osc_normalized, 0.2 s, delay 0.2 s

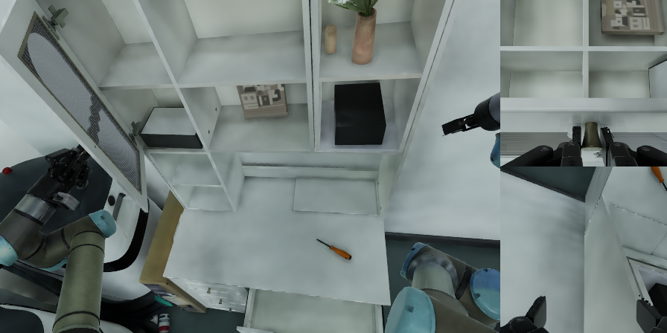R 374 -500 679, 50 -1 -87, -1 100 -1, 87. L 500 511 827, 85 -53 0, 0 0 -100, 21. Camera -129 45 1388, 61 5 -79, -16 -97 -18

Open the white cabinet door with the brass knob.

[0.000, 0.000, 0.000, 0.000, 0.000, 0.000, -0.99, 0.019, 0.008, 0.002, 0.001, -0.011, 0.003, 1.00]
